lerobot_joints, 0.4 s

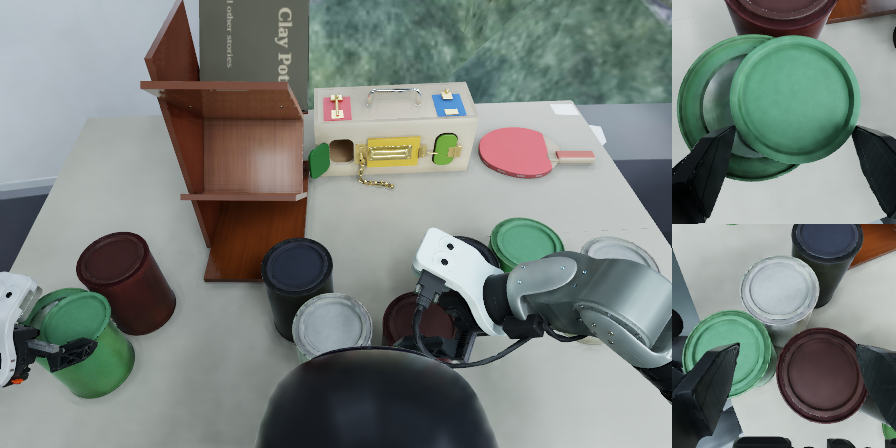R joints -85 -76 40 -19 89 68 24, 270 -59 212, 27 66 -70, 92 -39 -1, 80. L joints -54 112 -63 15 -84 28 -41, 270 378 145, 61 -16 -78, -22 -98 2, 79. Camera 7 7 674, 65 4 -76, 3 -100 -3
{"right_j1.pos": -85.4, "right_j2.pos": -76.4, "right_j3.pos": 39.7, "right_j4.pos": -18.9, "right_j5.pos": 89.1, "right_j6.pos": 68.1, "right_j7.pos": 24.1, "right_grip.pos": 99, "left_j1.pos": -54.1, "left_j2.pos": 111.7, "left_j3.pos": -63.3, "left_j4.pos": 15.5, "left_j5.pos": -84.2, "left_j6.pos": 28.3, "left_j7.pos": -41.4, "left_grip.pos": 98}

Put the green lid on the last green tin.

{"right_j1.pos": -85.4, "right_j2.pos": -76.4, "right_j3.pos": 39.7, "right_j4.pos": -18.9, "right_j5.pos": 89.1, "right_j6.pos": 68.1, "right_j7.pos": 24.1, "right_grip.pos": 100, "left_j1.pos": -55.8, "left_j2.pos": 112.3, "left_j3.pos": -60.7, "left_j4.pos": 15.5, "left_j5.pos": -82.2, "left_j6.pos": 32.3, "left_j7.pos": -42.3, "left_grip.pos": 92}
